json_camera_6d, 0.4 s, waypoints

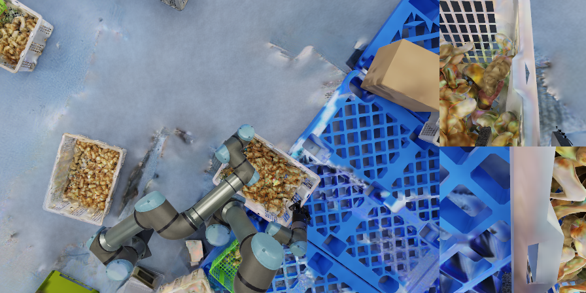R 438 309 1509, 27 -51 82, -82 -57 -8, 15. L 61 49 1492, -18 36 92, -81 -58 6, 48. Camera 1749, 1 13 -99
{"right": {"position": [0.438, 0.309, 1.509], "rotation": [-0.509, 0.648, 0.566, -0.818, -0.569, -0.084], "gripper": 0.015}, "left": {"position": [0.061, 0.049, 1.492], "rotation": [-0.555, 0.733, -0.395, -0.812, -0.580, 0.065], "gripper": 0.048}}

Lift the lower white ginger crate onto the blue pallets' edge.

{"right": {"position": [0.445, 0.313, 1.509], "rotation": [-0.504, 0.656, 0.562, -0.818, -0.571, -0.066], "gripper": 0.000}, "left": {"position": [0.053, 0.047, 1.464], "rotation": [-0.556, 0.734, -0.390, -0.812, -0.580, 0.066], "gripper": 0.048}}
